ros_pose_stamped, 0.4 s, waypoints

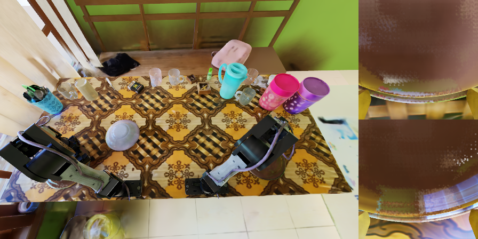R 189 -447 18, 4 6 -100, -73 68 1, 94. L 176 423 19, 4 -5 -100, 74 68 0, 94. Camera -63 -72 782, 48 -1 -87, -3 -100 0
right_pose: {position: {x: 0.1892, y: -0.4469, z: 0.0177}, orientation: {x: -0.398, y: 0.917, z: 0.017, w: 0.031}}
right_gripper: {position: 0.0944}
left_pose: {position: {x: 0.1760, y: 0.4231, z: 0.0185}, orientation: {x: 0.402, y: 0.915, z: -0.014, w: 0.028}}
left_gripper: {position: 0.0944}

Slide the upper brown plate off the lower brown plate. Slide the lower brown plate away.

right_pose: {position: {x: 0.1628, y: -0.4682, z: 0.0109}, orientation: {x: -0.406, y: 0.913, z: 0.017, w: 0.037}}
left_pose: {position: {x: 0.1526, y: 0.4450, z: 0.0136}, orientation: {x: 0.408, y: 0.912, z: -0.016, w: 0.036}}
